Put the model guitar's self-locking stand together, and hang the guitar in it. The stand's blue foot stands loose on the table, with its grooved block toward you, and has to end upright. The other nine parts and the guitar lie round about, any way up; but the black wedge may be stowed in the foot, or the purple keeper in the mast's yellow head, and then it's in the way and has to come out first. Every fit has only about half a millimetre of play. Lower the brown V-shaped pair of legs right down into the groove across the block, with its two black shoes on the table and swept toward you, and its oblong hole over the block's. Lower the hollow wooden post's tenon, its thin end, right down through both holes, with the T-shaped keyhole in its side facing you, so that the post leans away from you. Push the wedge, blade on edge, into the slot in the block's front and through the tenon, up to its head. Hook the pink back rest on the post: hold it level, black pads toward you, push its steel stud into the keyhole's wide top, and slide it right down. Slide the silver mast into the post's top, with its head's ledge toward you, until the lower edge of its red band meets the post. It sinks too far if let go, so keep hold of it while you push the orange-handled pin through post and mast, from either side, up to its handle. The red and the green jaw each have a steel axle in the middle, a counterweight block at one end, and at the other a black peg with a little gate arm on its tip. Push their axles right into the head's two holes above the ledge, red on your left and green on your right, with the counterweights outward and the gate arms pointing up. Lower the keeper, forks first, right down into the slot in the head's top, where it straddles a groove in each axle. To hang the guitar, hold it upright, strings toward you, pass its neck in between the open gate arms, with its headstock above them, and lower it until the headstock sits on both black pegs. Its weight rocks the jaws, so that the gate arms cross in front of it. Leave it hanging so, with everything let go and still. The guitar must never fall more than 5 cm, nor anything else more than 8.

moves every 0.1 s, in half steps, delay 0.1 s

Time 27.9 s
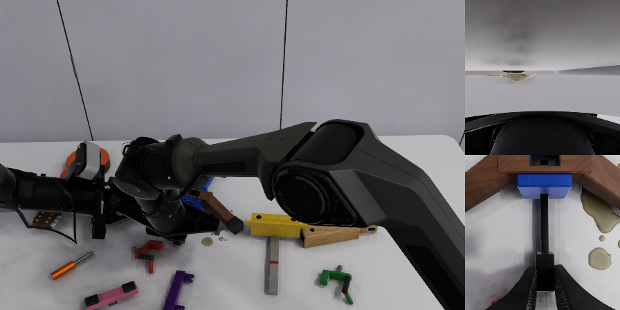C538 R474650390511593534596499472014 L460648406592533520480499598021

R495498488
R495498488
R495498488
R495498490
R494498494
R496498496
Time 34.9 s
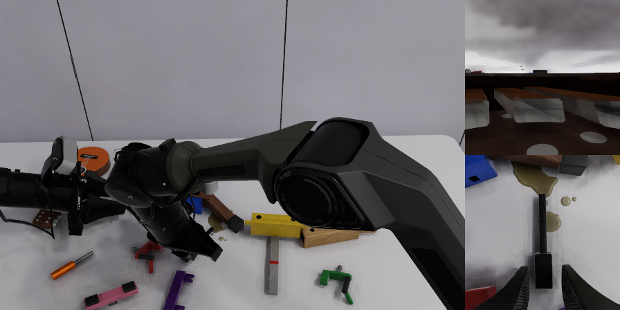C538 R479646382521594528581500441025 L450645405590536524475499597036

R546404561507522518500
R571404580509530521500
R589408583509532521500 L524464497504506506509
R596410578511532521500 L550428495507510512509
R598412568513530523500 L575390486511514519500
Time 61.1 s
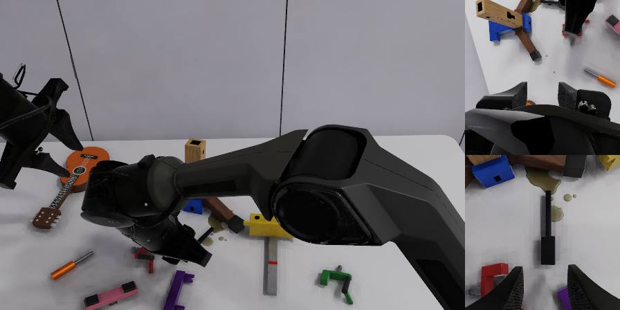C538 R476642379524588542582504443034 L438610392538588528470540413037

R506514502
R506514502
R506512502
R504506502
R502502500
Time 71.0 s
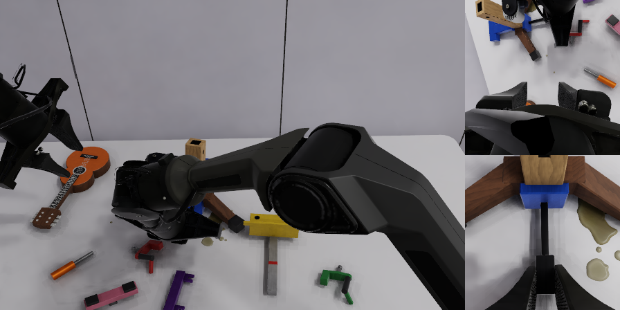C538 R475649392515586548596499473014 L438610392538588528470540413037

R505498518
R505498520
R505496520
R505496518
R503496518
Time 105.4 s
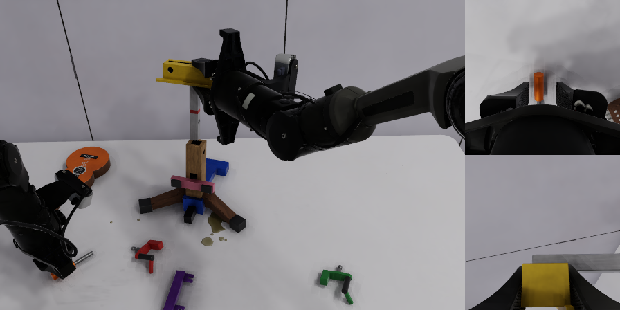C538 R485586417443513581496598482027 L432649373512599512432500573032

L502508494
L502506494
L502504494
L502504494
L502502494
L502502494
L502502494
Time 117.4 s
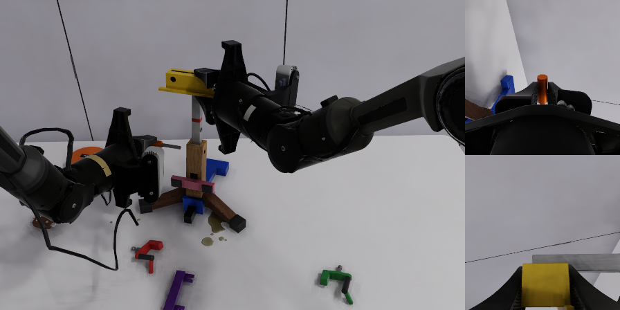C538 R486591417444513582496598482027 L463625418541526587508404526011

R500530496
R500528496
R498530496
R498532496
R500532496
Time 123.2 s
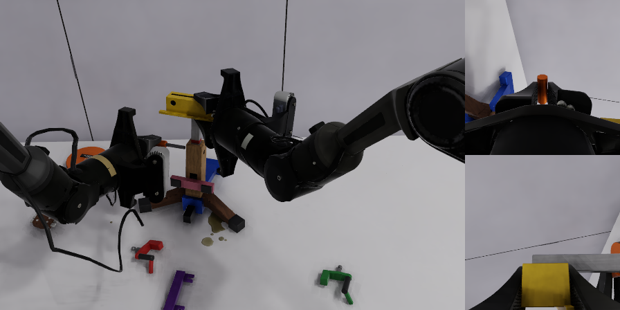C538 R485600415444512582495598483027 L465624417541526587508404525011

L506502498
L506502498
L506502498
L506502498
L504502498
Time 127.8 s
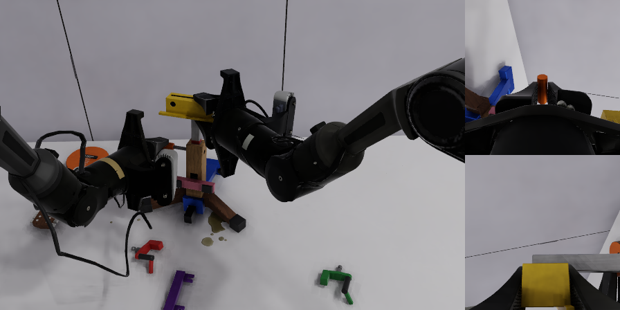C538 R485600415443512581496598483027 L469625416542526587508404525011

R502496502
R502496502
R502496502
R502496502
R502494502
R500496500
R500496500
R500496500
R500496500
R500496500
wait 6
L502500500
R500500500 L506500500
L506500500
L506500500
L510500499
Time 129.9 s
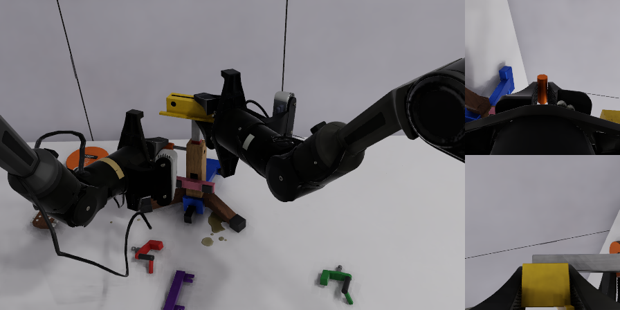C538 R485600415443512581495598483027 L468625416542526587508404525011

L512500499
L510500499
L510500499
L508500500
L508500500
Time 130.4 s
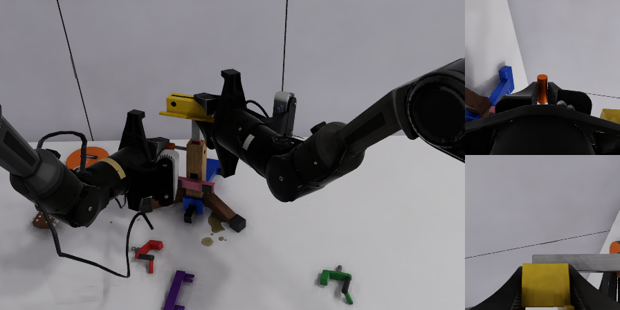C538 R485600415443512581496598483027 L469625416541526587508403525011

L508500498
L508500500
L506500500
L504500500
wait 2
L508500498
L512498499
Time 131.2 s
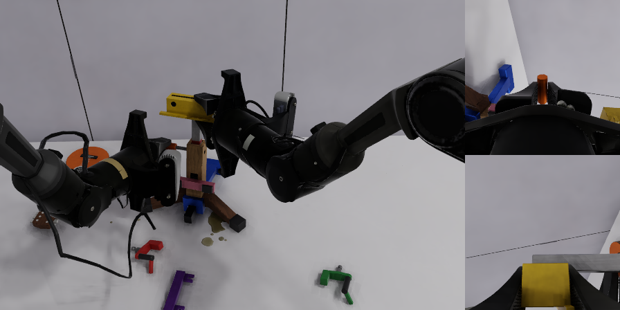C538 R485600415443511581495598483027 L470625416541526587508404525011

L516498497
L516498497
L516500497
L516498497
L512498499
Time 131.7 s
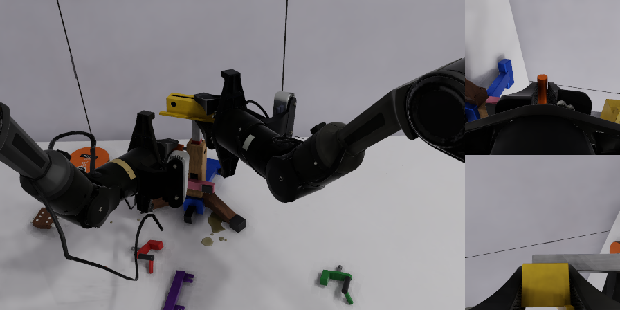C538 R485600415443511581496598483027 L473625415541527587508404526011

L510500499
L512500499
L508500498
L504498500
hold
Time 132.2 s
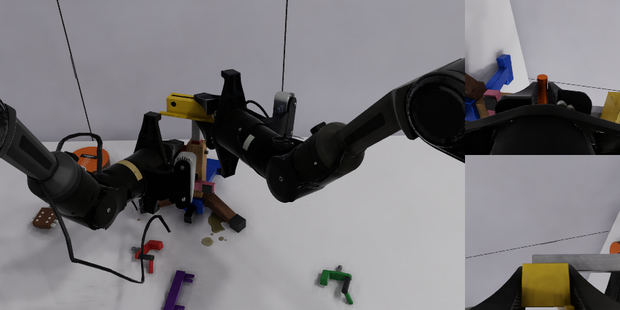C538 R485600415443511581496598483027 L475625415541527587508404526011

hold
hold
R498500500500500500521 L500498502500500500521
R498500498500500500521 L496498502500498500521
R498500498500500500516 L496498502500498500515
R498504498 L494496504
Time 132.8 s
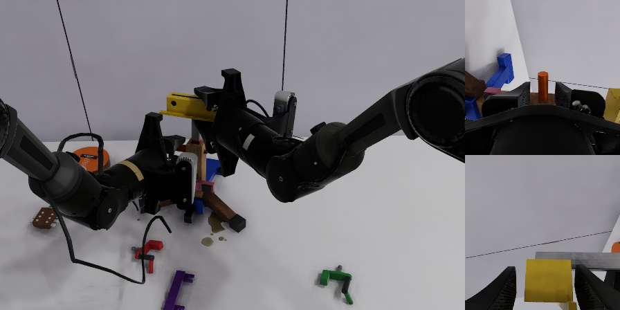C538 R485599415443510582495599484046 L476625414541527587509404526031

R496506498 L492496506
R496504498 L494496506
R498504498 L494496506
R498504498 L492496506
R500504498 L494496504
R500504498 L494496504
R498504498 L494496504
L496498502
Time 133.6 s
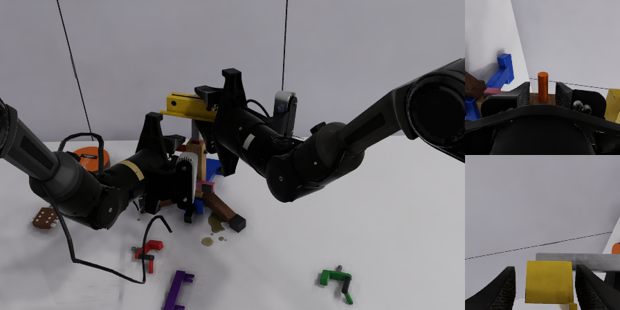C538 R485599415444511582495599484046 L476625414541527587508404526031

L496498502
L498498502
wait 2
L489492485
L480486469
R522498471 L454474473502494498500
R542496440 L433462486504488496500
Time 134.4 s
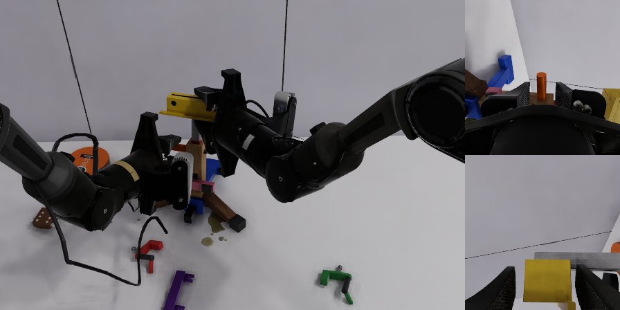C538 R486600414443511582496598483046 L473623412540527588508404526031

R537492416504490494500 L407452517506478496500
R519484409511480491500 L391448540506472496500
R469488416522462475475 L380454559502470498500
R425498421532444462475 L378462571498470500500
R404510424541434450488 L384470569496474502500
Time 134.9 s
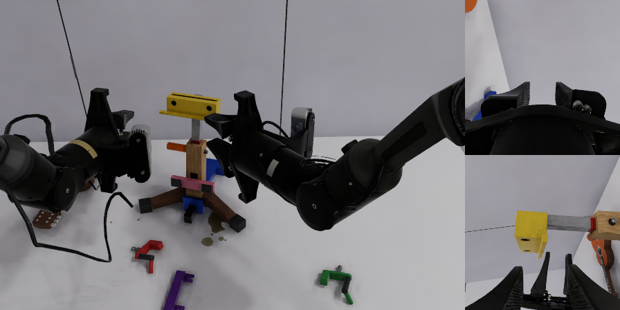C538 R486601398432515572511599490023 L450613421523523595502403523031

R400522424543430446500 L392474562496476502500
R414546429543432442500 L428484540496484502500
R428566432542434440500 L459494522496490502500
R451586443542436436500 L486504507
R467598450542438432500 L498506502
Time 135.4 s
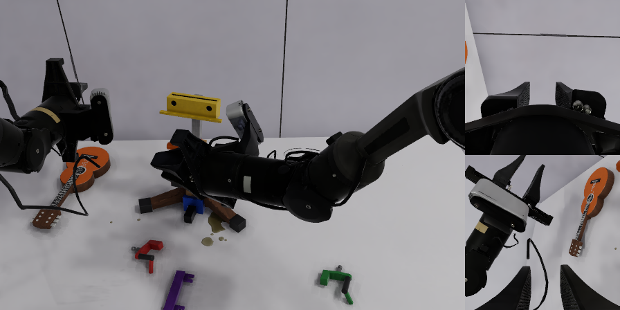C538 R468610383413530540543585530022 L434608430510524597500403524031

R488606465544440430500 L500506500
R503610480546442431500 L500506500
R520606499548446431500 L500506500
R533604514552450433500 L502504500
R530590528547458443500 L502504500
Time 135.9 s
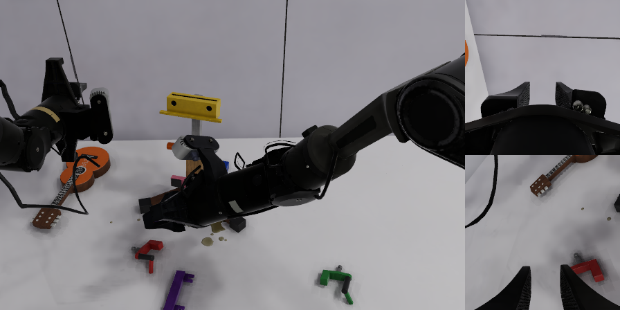C538 R468631377423561519553544573022 L434609430510524596500403524031

R524580533543464452500 L500504500
R512554529528478472500
R505534520515488485500
R501516512506496492500
R502508508
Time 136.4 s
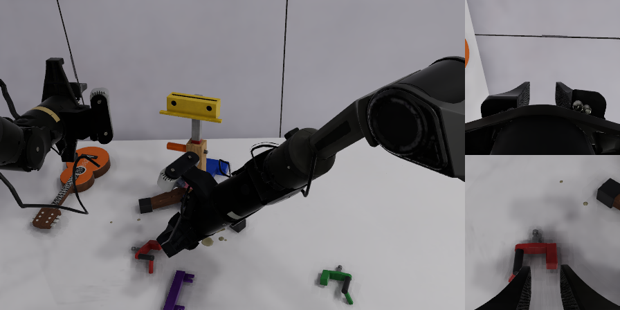C538 R470642381433571519546520587022 L434609430510525596500403525031

R504504506
R504504506
R504504506
R504504506
R502502504
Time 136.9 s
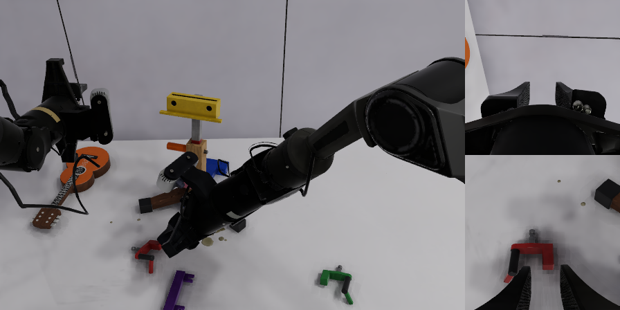C538 R470643381433572520545518587022 L434609430510525596500403525031

hold
hold
hold
hold
R492510504
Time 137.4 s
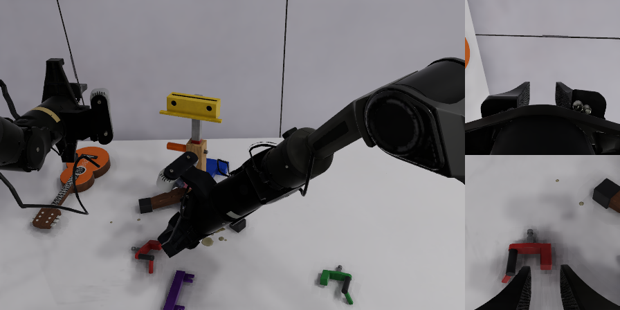C538 R470643382434572520546518587022 L434609430510525596500403525031

R484516507
R484518507
R482516505
R484512503500502502500
R484510503
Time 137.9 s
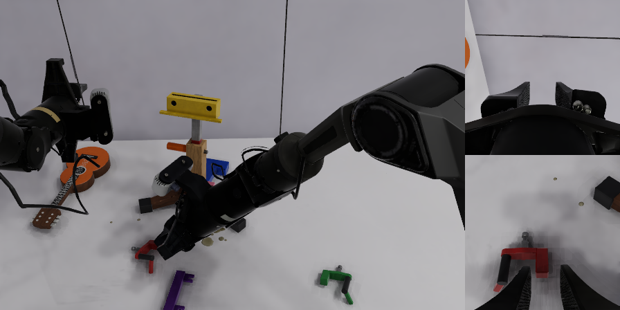C538 R468646383434573520546518587022 L434609430510525596500403525031

R484510503
R486506501
R488506499
R490504499
R492502500
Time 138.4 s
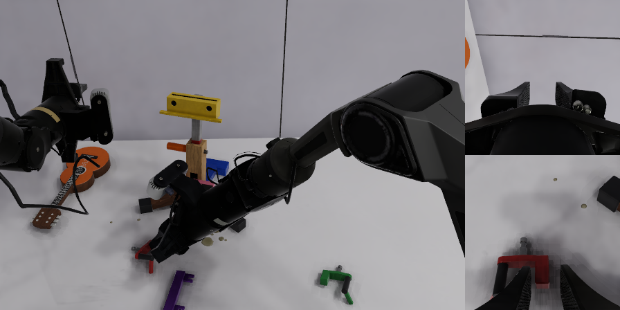C538 R466648384434572520547518587022 L434609430510525596500403525031

R494500500
R496498500
R496498500
R496498498
R496498498
hold
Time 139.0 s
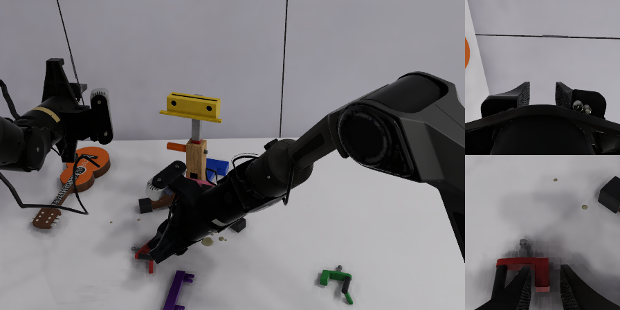C538 R465649384434572521547518587022 L434609430510525596500403525031

hold
R500500500500500500478
R500500500500500500478
R500500500500500500491
R500500500500500500491
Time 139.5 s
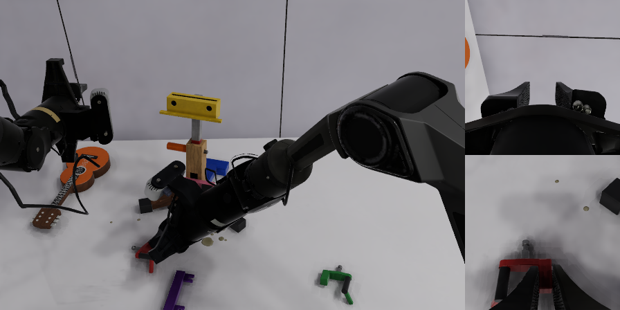C538 R465649384434572521546518587010 L434609430510525596500403525031

R500500500500500500491
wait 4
R498478496498502502491
R498458494496502504491
R485442477477514517491
R476432461462524528491
R465430446443536543491
R459430443433544550491
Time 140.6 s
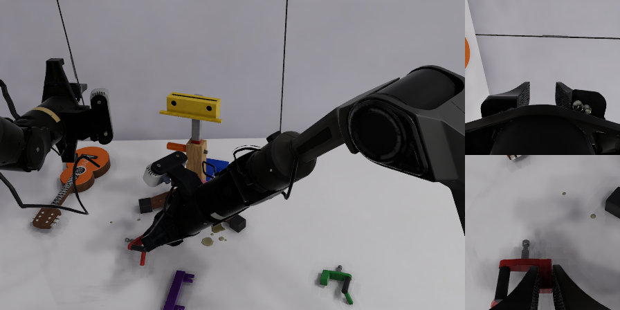C538 R463641381430569518552532579010 L434609430510525596500403525031

R460424458430550558491 L508490496496496474486
R466418470430554560491 L516482495491492449486
R477414491434558560491 L529470488482486425493
R486412505438560560491 L541458482477484412500
R501414520442562563491 L558452473471482408500
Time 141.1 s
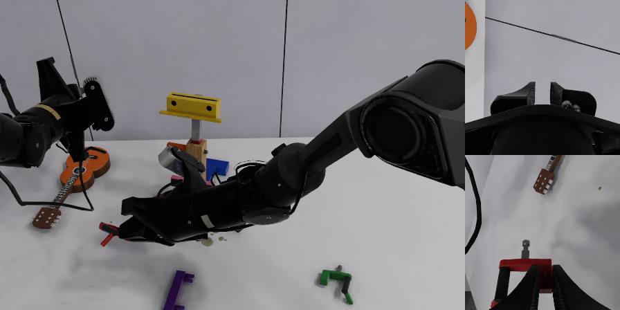C538 R456629375415549521553579531010 L437608429511529595472409531018

R514418533444564563491 L566454466466480406500
R535424546450568563491 L575456454460480405500
R551428553454570561491 L579458447458480405500
R575436561458576560491 L582458437453478407500
R592444564462578560491 L582458431451478409500
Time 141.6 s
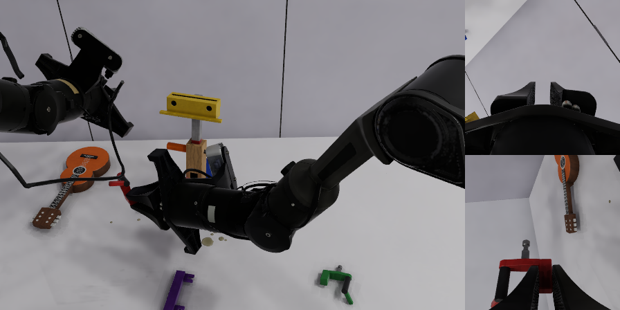C538 R462617383417528549520596479010 L451599421519544588420455540018

R609456561469578554491 L581456421447476413500
R619464555475576549491 L579456415445474413500
R594472538484556535491 L575464412443468418500
R565476522492536526491 L573474412442466422500
R531478510499518516491 L569494424442462428500
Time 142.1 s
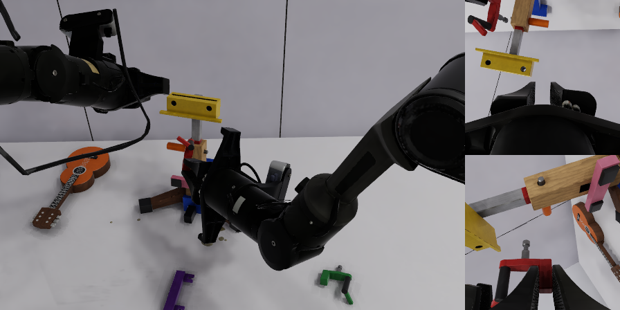C538 R483613394444521580476589460010 L466591405533559574406524523018

R514480503503508510491 L568508434442460432500
R506480500504502506491 L564516442446458439500
R504480500504502504491 L559518447449460445500
R504482500504500504491 L542512462464470462500
R504484498 L527508476477482479500
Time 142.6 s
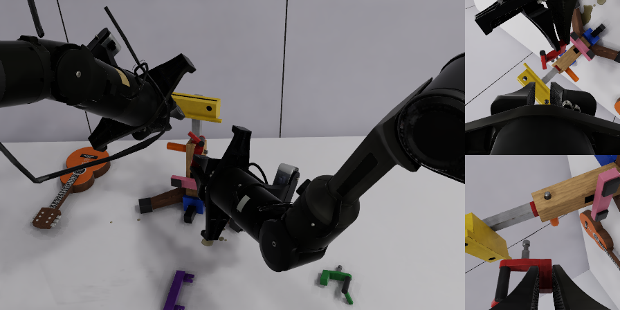C538 R485612395447520583471587461010 L478593393541568560426564478018

R502488498 L515502487488492491500
R500490500 L508500494
R500494500 L504498496
L504500498
L504500498
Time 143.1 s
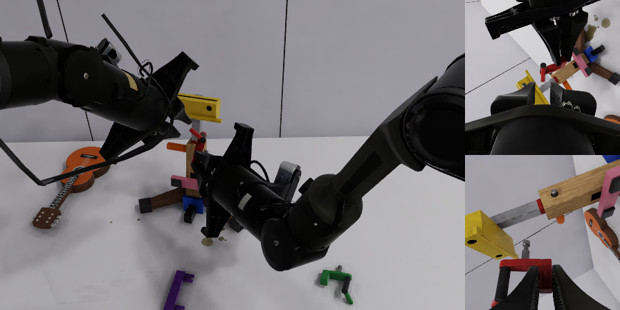C538 R486611395447518583470587462010 L480593391542570558433567467018

L504500498
L504498498
L504500498
hold
hold
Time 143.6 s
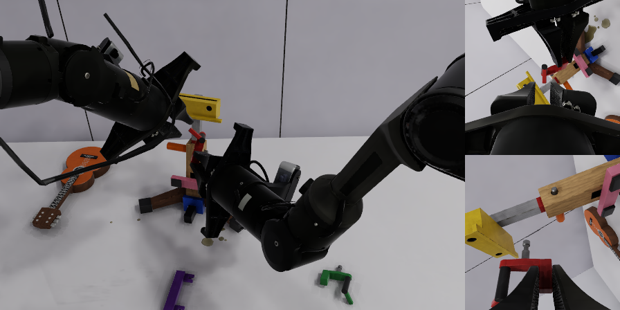C538 R485610394447518583470587462010 L481593391542570558433566468018

hold
hold
L502506506
L503512510
L507518516
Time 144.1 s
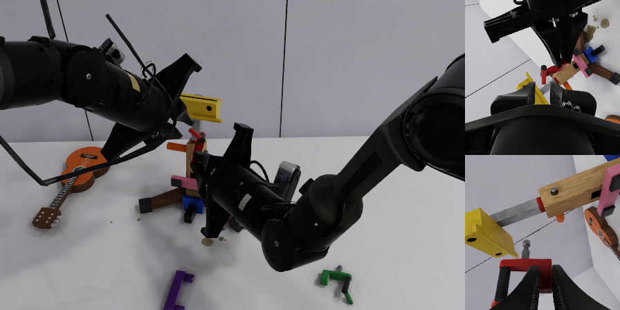C538 R485610394447518583470587462010 L481594391541571557432566468018

L509518521500500496500
L509510519
L509506519502498494500
L507504518502496494500
L507504518502496494500
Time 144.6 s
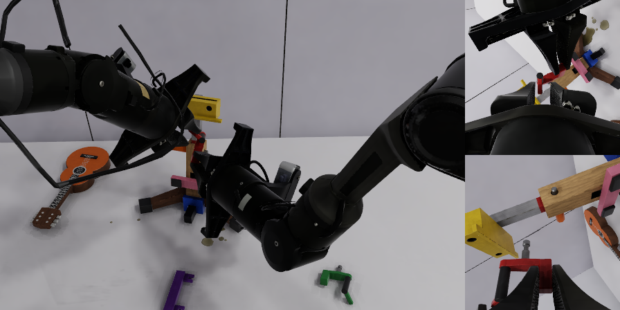C538 R485610394447518583470587462010 L483599394542572556430565470018

L507504516500496494500
L503500514500496494500
L503498512502496496500
L503498512502496496500
L501498512502496494500
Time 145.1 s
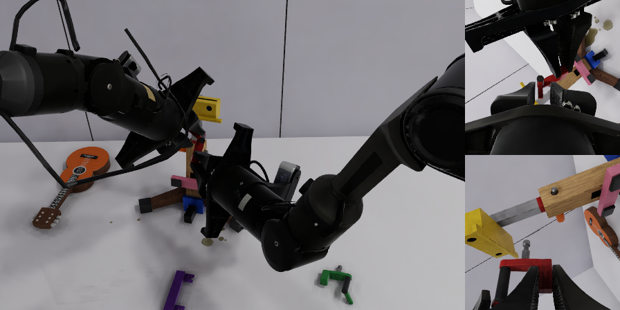C538 R485610394447518583470587462010 L484600395542572556430565469018

L502496508502496496500
L500494506
L500494506500496494500
L500494506
L500494506
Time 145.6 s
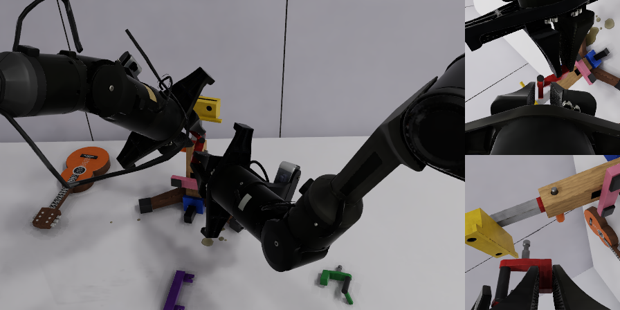C538 R485610394447518583470587462010 L485600396542571556431565469018

L500496504
L498496504
L498498504500498498483
L498500502500498500483
hold
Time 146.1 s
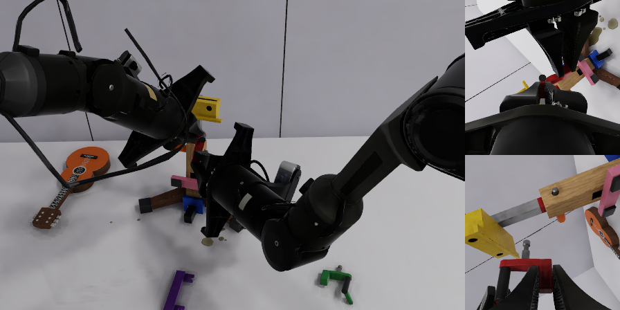C538 R486610395447518583470587462010 L485600396543570557432566469005

hold
hold
hold
hold
hold
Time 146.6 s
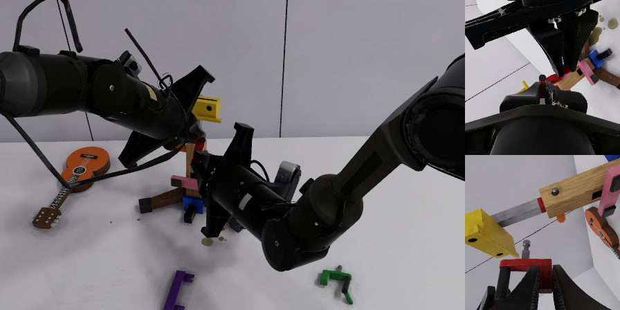C538 R486610395447518583470587462010 L485600396543570557432566469005

hold
R500500500500500500514
R500500500500500500513
R500500500500500500509
hold
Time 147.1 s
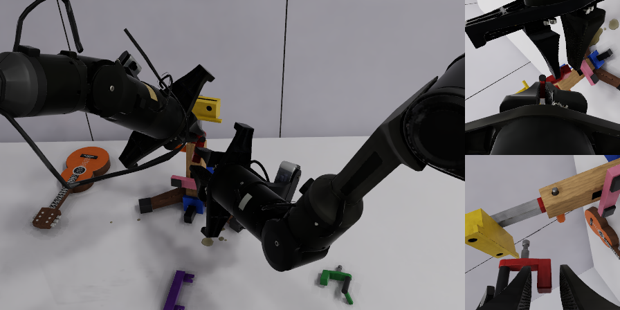C538 R486610395447518583470587462022 L485600396542570557433567468005

hold
hold
R511498483
R524496467500502498500
R545502489495510488500
R561506522489518479500
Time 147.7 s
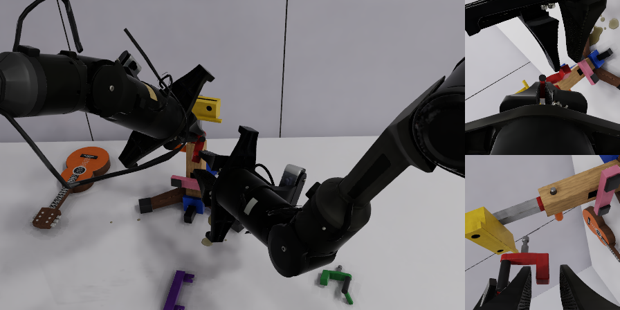C538 R488610392447518583471588462022 L485600396542570557433567468005

R578518571478524465500 L500500492505514516496
R588526603469526456500 L503500484510528535496
R584514611462516460500 L497500480515542555496
R574498601458502465500 L495500476518550569496
R557468580463484478500 L485496479521550577496
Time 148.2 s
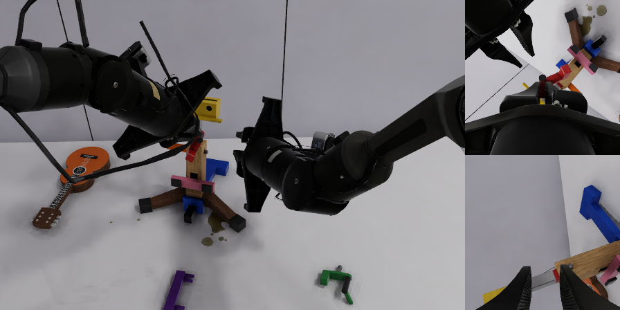C538 R503612408466542584485586451022 L485599395537574556417554485006

R542440563469470488500 L477490485523548582496
R536412542478458495500 L466480494523544584496
R537392526486450497500 L460472500525542584496
R521376509496444504500 L461470510522532573496
R508366496501444512500 L467470516520524563496
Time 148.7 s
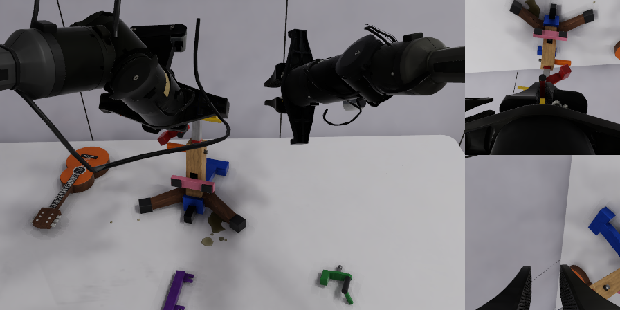C538 R514596421454558567503577436022 L480595394514578561402501522006

R466402496486454529500 L481482523512514541496
R430438500467464544500 L490494527505506522496
R396488502441474553500 L497504520499502510496
R378522499421480555500 L497506512
R382536491415482551500 L496506502
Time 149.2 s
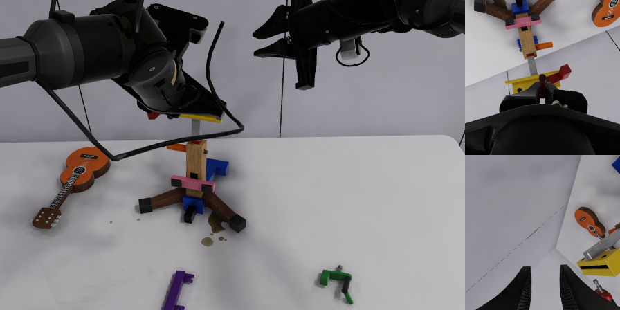C538 R503582424424552540502563422022 L478592399504575566408478531006

R389536481415482545500 L494506498
R421524479438484530500 L494506498
R449514481457488519500 L494506496
R473502484477492511500 L494506496
R485496489488496507500 L494504498
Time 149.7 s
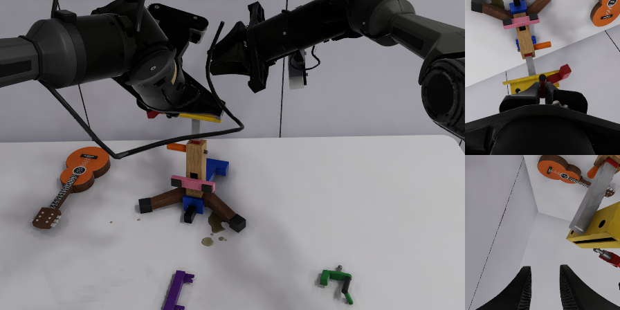C538 R489588423413547516498529404022 L478592399503575566408477531006

R490496491494496506500 L496504498
R490498491494496506500
R490496491496496506500
R490498491496496506500
R492498494496498504500
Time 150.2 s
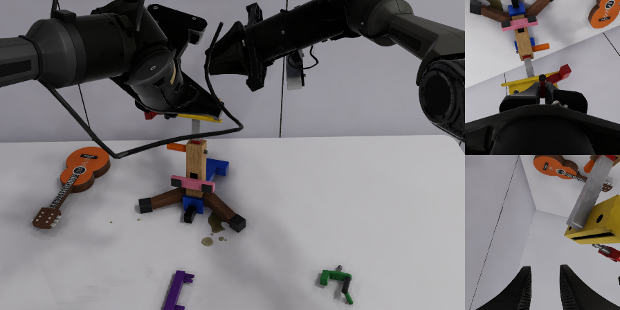C538 R488588423413546515498527404022 L477592399502576565408477530006

R496500496
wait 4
L500502500
L502504502
L502504504
L502504506
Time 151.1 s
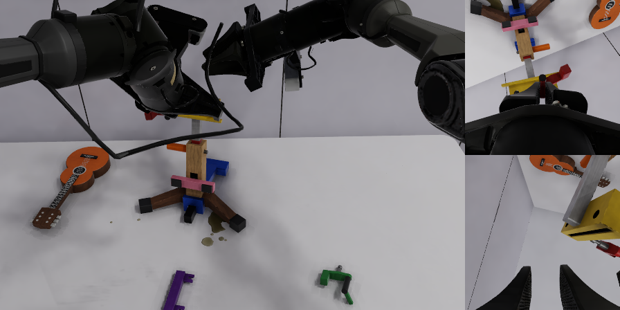C538 R487588422412545513498525403022 L477593399502576565408477530006

L502500506
L504498504
L504494504
L504494504
L504492502
L504494502
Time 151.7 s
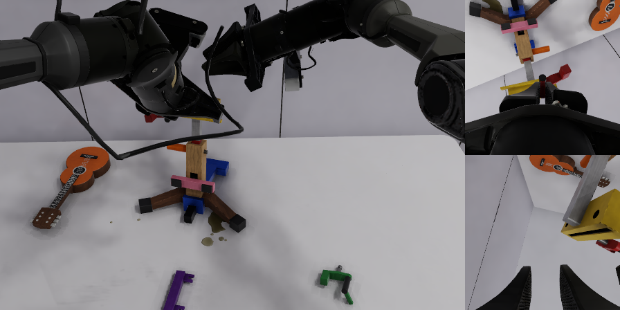C538 R487588422412545513498525403022 L477594400502576564407477530006

L502496502
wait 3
L502498502
L504498504
L504500506
L504502508
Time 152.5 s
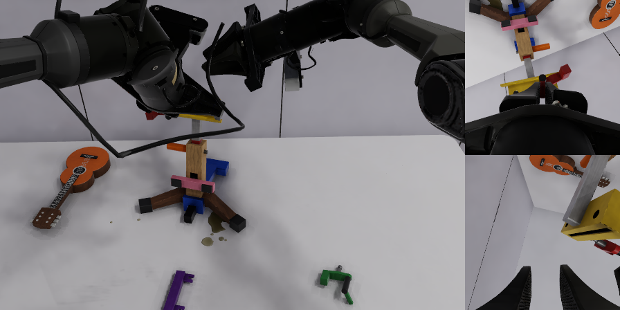C538 R487588422412545513498525403022 L477593400502576565407477530006

L502504508
L502504508
L502502506
L504502506
L502502504
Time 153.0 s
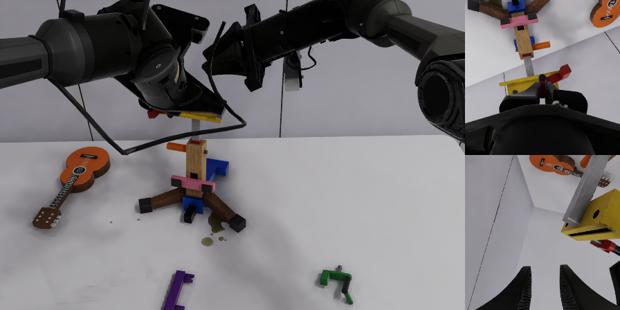C538 R487588422412545513498525403022 L478593402502576565407477530006

hold
hold
hold
L500502506
L501502512
L503502512
